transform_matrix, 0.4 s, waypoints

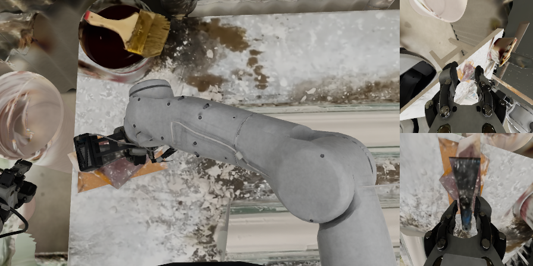R 394 133 58, -7 33 -94, 98 22 0, 39. L 340 340 94, 62 -18 -76, 73 -23 65, 37. Camera 210 -12 1086, 20 -1 -98, -3 -100 0
right matrix: -0.209 0.976 -0.070 0.394 0.918 0.220 0.329 0.133 0.337 0.005 -0.942 0.058; gripper: 0.039
left matrix: 0.294 0.725 0.623 0.340 0.956 -0.231 -0.182 0.340 0.012 0.649 -0.761 0.094; gripper: 0.037

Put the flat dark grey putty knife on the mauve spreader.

right matrix: -0.273 0.956 -0.103 0.382 0.899 0.292 0.328 0.153 0.343 -0.003 -0.939 0.046; gripper: 0.028
left matrix: 0.295 0.725 0.623 0.340 0.955 -0.231 -0.184 0.339 0.011 0.649 -0.760 0.094; gripper: 0.038
